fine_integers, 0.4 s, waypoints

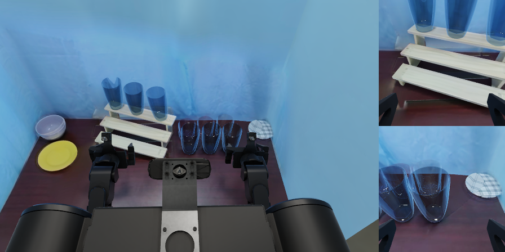R 438 -234 155, 92 -2 -40, -2 -100 1, 99. L 439 223 167, 93 -2 -37, -2 -100 1, 99. Camera -114 -1 908, 66 -4 -75, -3 -100 2
43766,-23377,15515,26093,-107,17158,9886,43915,22264,16662,25849,-153,17511,9916

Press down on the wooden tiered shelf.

44605,-20193,16605,26114,1036,18071,9886,46206,22199,16173,25934,-723,17007,9916
